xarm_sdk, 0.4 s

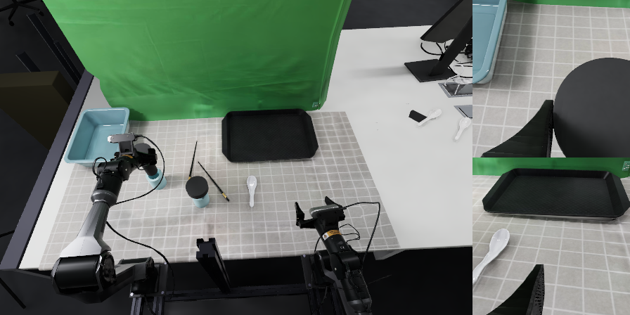R 173 -270 153, 92 14 -36, 14 -99 -1, 100. L 358 311 221, 71 3 -71, 5 -100 1, 80. Camera -146 -21 950, 55 0 -84, -4 -100 -2
right.set_servo_cartesian([173.4, -270.1, 153.5, -178.5, -68.8, 6.8])
right.set_gripper_position(850)
left.set_servo_cartesian([357.8, 310.6, 221.4, 179.1, -45.0, 3.4])
left.set_gripper_position(678)

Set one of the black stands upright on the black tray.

right.set_servo_cartesian([182.0, -247.8, 192.0, -139.6, -58.4, -30.2])
right.set_gripper_position(775)
left.set_servo_cartesian([360.0, 265.6, 246.6, 161.1, -44.0, 17.8])
left.set_gripper_position(333)
